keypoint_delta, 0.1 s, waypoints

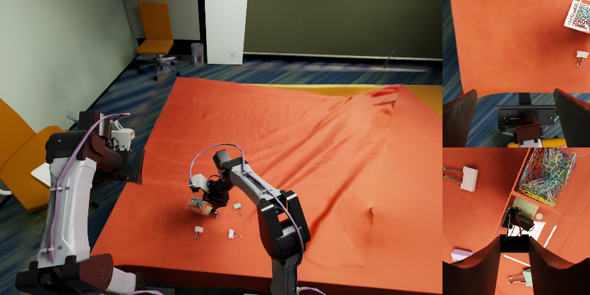R -25 739 402, -54 84 -6, -7 3 100, 30. L -296 524 367, 3 89 46, 100 -1 -5, 87. Camera 823, 0 72 70, 100 -1 0

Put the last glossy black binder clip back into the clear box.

R504497500498502536502499476 L500500500500500500500500500
